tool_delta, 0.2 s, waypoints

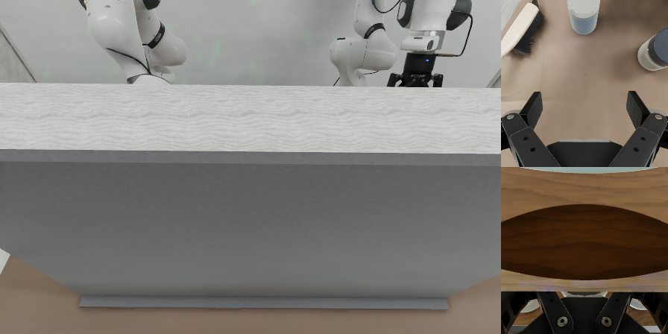R -211 606 279, 0 52 -85, -100 -1 0, 77. L 483 606 680, 0 88 -47, -100 0 1, 88. Camera 879, 1 80 60, 100 -1 0

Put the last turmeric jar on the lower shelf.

R500500500500500500460 L500500500
